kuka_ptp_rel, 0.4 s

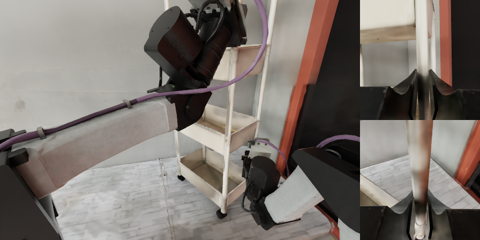R joints 14 102 33 73 28 -3, 450 -199 160, 97 -23 6, -24 -97 3, 14. L joints -45 92 97 43 -6 9, 336 -78 633, 54 -41 74, -58 -82 -3, 16. Camera -94 16 567, 91 8 -40, 7 -100 -4

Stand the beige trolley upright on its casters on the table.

R: PTP_REL {A1 0.25, A2 0.29, A3 0.08, A4 -0.07, A5 0.25, A6 0.08}
R: GRIP(0.0)
L: PTP_REL {A1 0.06, A2 -0.14, A3 -0.32, A4 0.03, A5 0.12, A6 -0.16}
L: GRIP(0.0)
